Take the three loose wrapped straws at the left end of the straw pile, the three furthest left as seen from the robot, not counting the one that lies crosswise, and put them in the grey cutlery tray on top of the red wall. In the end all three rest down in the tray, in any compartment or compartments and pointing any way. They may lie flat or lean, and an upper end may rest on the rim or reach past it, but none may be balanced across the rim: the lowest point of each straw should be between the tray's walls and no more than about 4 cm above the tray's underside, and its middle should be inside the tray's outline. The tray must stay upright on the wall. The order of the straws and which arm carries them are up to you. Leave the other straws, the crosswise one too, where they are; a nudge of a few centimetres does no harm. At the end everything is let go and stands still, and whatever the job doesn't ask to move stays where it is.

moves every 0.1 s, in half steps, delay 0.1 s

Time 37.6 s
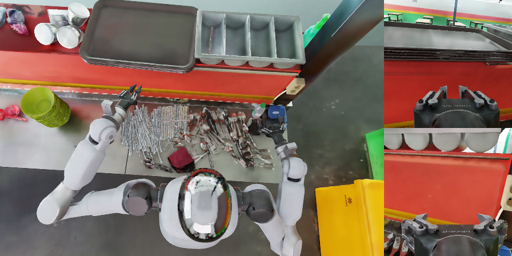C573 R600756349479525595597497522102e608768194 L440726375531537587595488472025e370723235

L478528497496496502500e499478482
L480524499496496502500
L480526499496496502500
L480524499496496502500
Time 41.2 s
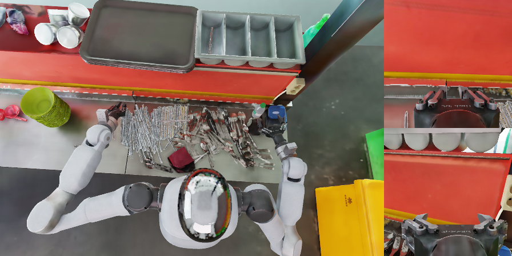C573 R600756349479525595597497522102e608768194 L410767371510559580600493493025e371711226

L484520497
L484520497496496502500
L482526497
L480528497496496500500
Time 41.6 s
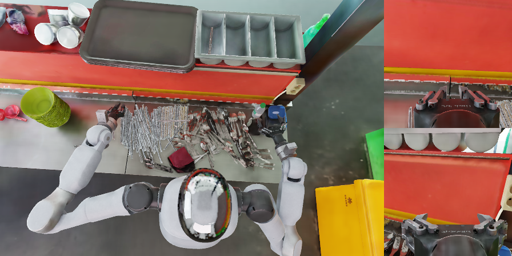C573 R600756349479525595597497522102e608768194 L407771371507560579600494495025e371711226

L478528497494496500500
L480526499494496502500
L480528497496496502500
L480530495496496502500
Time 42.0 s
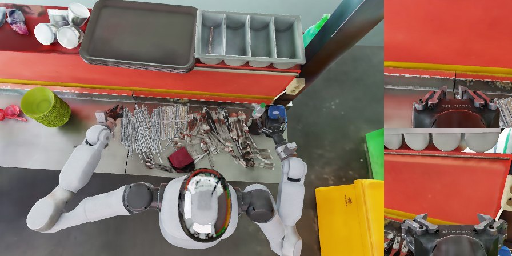C573 R600756349479525595597497522102e608768194 L403775371505563578600494498025e371711227

L482522495
L484520497496498500500e500510502
L482524497496496500500e500510504
L478526499496496502500
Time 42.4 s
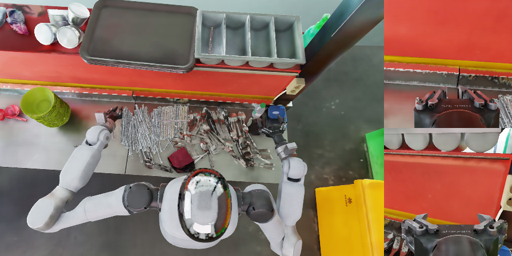C573 R600756349479525595597497522102e608768194 L400780370504565576600495500025e371711228

L478526499496496502500
L478526497496496502500
L478528495494496502500
L478526497494496502500
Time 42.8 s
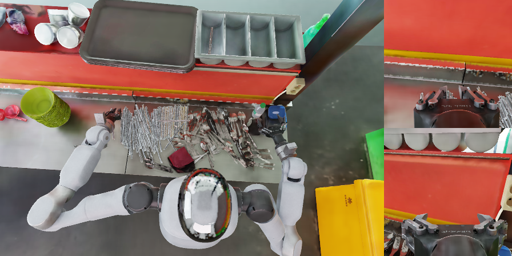C573 R600756349479525595597497522102e608768194 L397785369501567575600496502025e370711229

L484520497
L484522497496496500500
L482526497
L478528497496496502500
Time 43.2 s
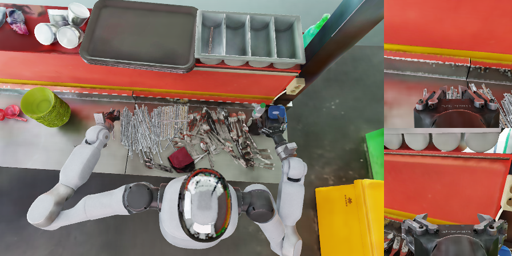C573 R600756349479525595597497522102e608768194 L394789369499568573600496505025e370711231

L478528495494496502500
L480526497496496500500
L478528495496496500500e500508506
L478530495494496502500e500510506
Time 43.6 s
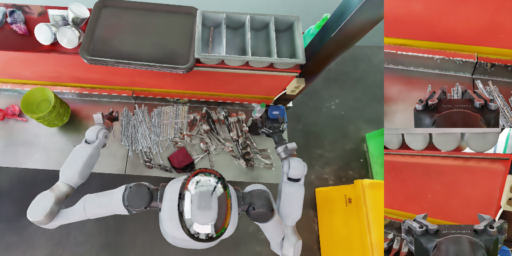C573 R600756349479525595597497522102e608768194 L390794368497571571600496507025e370711232

L484518499
L484518499496496500500
L482522497
L478526497496496502500
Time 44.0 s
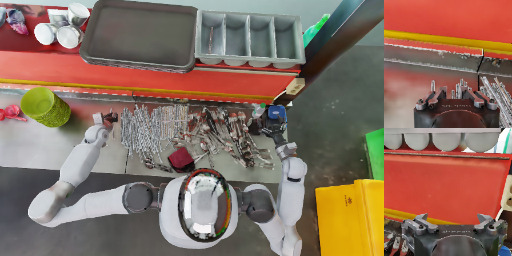C573 R600756349479525595597497522102e608768194 L387798368496572569599497510025e369711234

L478528495494496502500
L480528497496496502500
L478528495496496502500
L478526493494496500500
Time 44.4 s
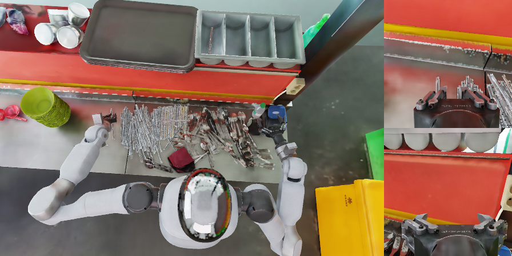C573 R600756349479525595597497522102e608768194 L383803368493574567599498512025e369711236

L482520497
L484520497496496500500
L486520495
L486518497498498502500
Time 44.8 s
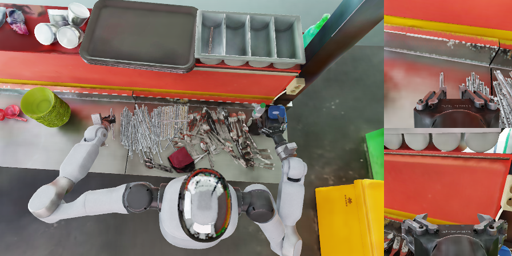C573 R600756349479525595597497522102e608768194 L381806367492576565599498514025e369711238

L486518495496498502500
L488514497
L486514497498496500500
L488514497
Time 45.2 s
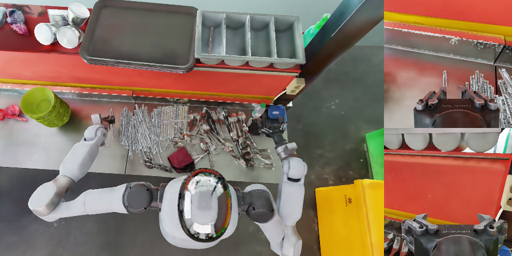C573 R600756349479525595597497522102e608768194 L379809367491577564599498516025e369710239

L490514498
L492512496498498502500
L492512496
L492510498
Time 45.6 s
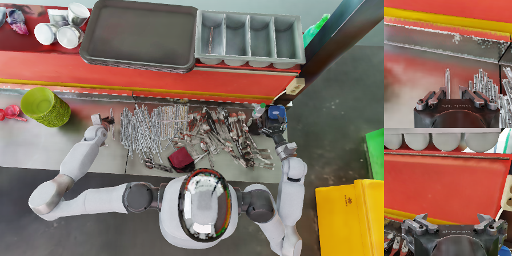C573 R600756349479525595597497522102e608768194 L378811367490577563599499517025e369710240

L490512498496500500500
L490512498
L492510500
L492510498498498500500
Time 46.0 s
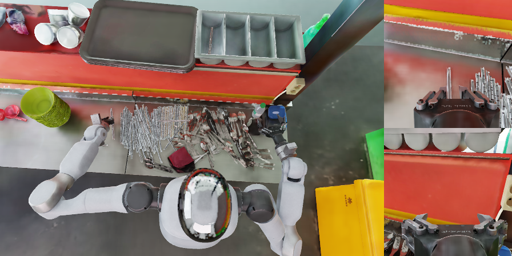C573 R600756349479525595597497522102e608768194 L376812367490578562599499517025e368710241

L492510498
L490510498
L492510496498498500500
L494506498
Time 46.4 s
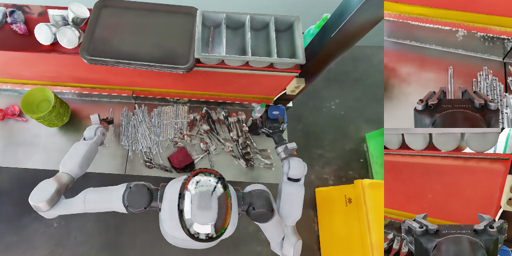C573 R600756349479525595597497522102e608768194 L375814366490579561598499518025e368710242

L496504498
L496504498
L498504498
L498504498
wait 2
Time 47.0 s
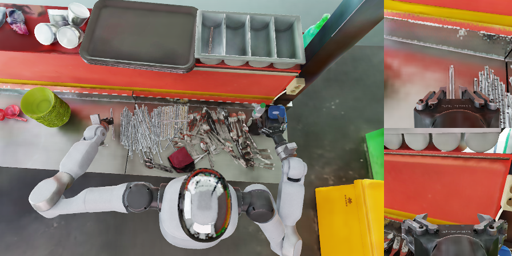C573 R600756349479525595597497522102e608768194 L375814366489579561598499518025e368710243

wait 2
L498508508
L495518516
L495518514500502500500
L493518512
L493520516
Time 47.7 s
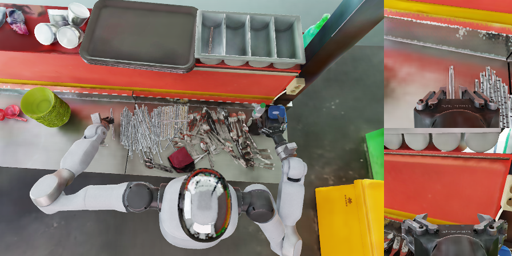C573 R600756349479525595597497522102e608768194 L374817369490579561598499518025e368709247

L495520518
L493520514
L493520514
L495516512
